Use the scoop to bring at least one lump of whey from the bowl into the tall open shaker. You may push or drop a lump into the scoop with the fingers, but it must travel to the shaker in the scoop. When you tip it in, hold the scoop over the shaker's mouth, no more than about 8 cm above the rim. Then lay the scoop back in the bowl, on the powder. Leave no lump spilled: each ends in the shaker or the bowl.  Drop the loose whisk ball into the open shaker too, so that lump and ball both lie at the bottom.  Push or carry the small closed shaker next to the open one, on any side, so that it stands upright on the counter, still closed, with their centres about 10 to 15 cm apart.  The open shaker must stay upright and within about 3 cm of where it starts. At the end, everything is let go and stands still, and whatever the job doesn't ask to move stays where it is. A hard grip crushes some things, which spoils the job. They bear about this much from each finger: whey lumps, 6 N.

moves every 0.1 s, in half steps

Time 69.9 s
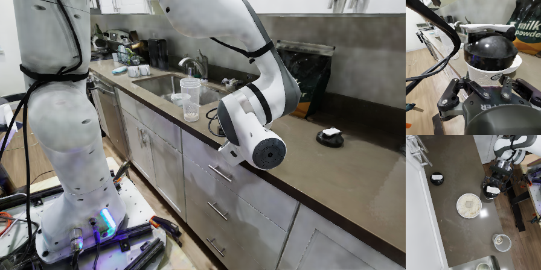C531 R531588414495534594600504504078e461470360

R465474562507508492490
R464476564507510492490
R460478573505510493490
R471478561505508493490
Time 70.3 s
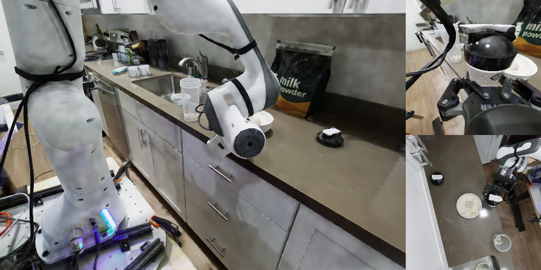C531 R522588424496534594600503504078e456468360

R470478563506508494490
R472480567508508494490
R468482576508508494490
R475484560505508493490
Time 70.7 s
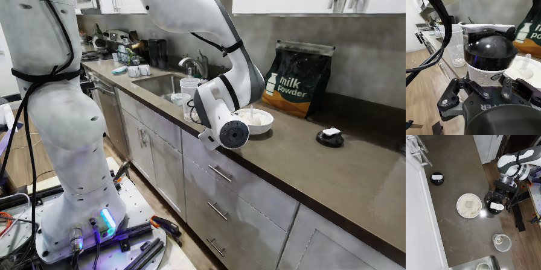C531 R515588434496533594600503504078e452467360

R476488565505508493490
R476488567505508493490
R477490571506508494490
R483490559506508494490
